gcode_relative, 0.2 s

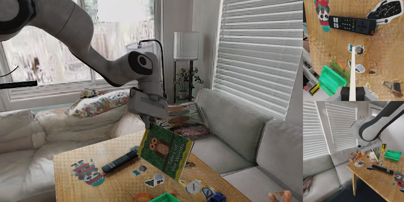R 620 158 143, -19 -60 -78, 78 39 -49, 6. Camera 430 -427 474, 30 89 -36, 95 -33 -2

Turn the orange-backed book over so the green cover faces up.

G91 G1 X-2.4 Y-6.8 Z-14.4 A-3.9 B4.0 C5.0 S4.8
